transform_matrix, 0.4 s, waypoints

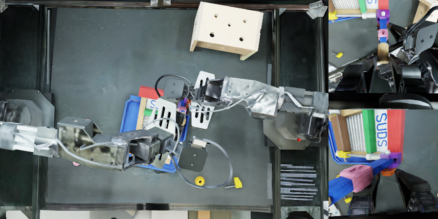R 44 -94 156, -8 27 -96, 97 -19 -14, 26. L -5 -55 292, 23 -56 -80, 91 -17 38, 22. Camera -4 -1 859, 5 -2 -100, 1 -100 2
right matrix: 0.217 0.973 -0.082 0.044 0.945 -0.188 0.268 -0.094 0.245 -0.135 -0.960 0.156; gripper: 0.026
left matrix: 0.348 0.910 0.225 -0.005 0.812 -0.173 -0.557 -0.055 -0.468 0.377 -0.799 0.292; gripper: 0.022

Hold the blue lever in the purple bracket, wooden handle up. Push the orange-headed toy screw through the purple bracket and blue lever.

right matrix: 0.218 0.973 -0.078 0.045 0.943 -0.190 0.273 -0.088 0.251 -0.133 -0.959 0.156; gripper: 0.000
left matrix: 0.347 0.910 0.226 -0.004 0.813 -0.172 -0.556 -0.055 -0.467 0.377 -0.800 0.292; gripper: 0.000
